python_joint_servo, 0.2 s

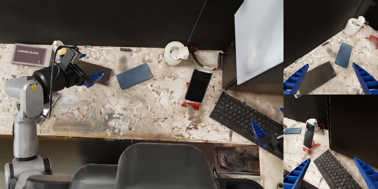R joints 46 -37 -47 -124 74 -59 33, 243 -413 256, 75 32 -58, 39 -92 -1, 102. L joints -10 30 12 -104 -111 -75 -53, 432 205 179, 50 -62 -61, -66 -73 20, 102. Camera 133 9 1164, 19 1 -98, 3 -100 0
right.servo_j([0.810, -0.647, -0.821, -2.156, 1.295, -1.022, 0.584])
right.gripper.move(0.102)
left.servo_j([-0.174, 0.530, 0.213, -1.810, -1.936, -1.301, -0.927])
left.gripper.move(0.102)

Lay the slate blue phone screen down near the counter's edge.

left.servo_j([-0.327, 0.532, -0.016, -1.718, -2.004, -1.292, -0.984])
